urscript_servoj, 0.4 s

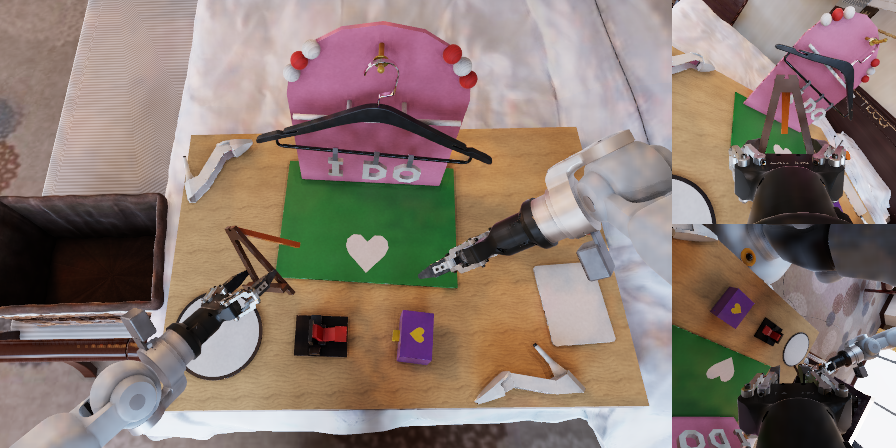R joints 82 64 -134 94 -56 39 59, 416 -67 376, -21 66 -72, -56 52 65, 30. L joints 119 -22 -53 -130 -101 -2 -1, 420 223 249, 82 -47 -32, -15 -72 67, 84. Camera 167 26 1077, 40 8 -91, 14 -99 -2
servoj([1.4274, 1.1196, -2.3304, 1.6376, -0.9726, 0.6858, 1.0220]) # right
rq_move(178) # right
servoj([2.0763, -0.3784, -0.9303, -2.2635, -1.7624, -0.0346, -0.0140]) # left
rq_move(42) # left

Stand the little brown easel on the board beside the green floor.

servoj([1.4456, 1.1820, -2.3982, 1.6399, -0.9376, 0.6330, 1.0644]) # right
rq_move(176) # right
servoj([1.8182, -0.1794, -0.6193, -2.2690, -1.6678, -0.2469, -0.3780]) # left
rq_move(84) # left
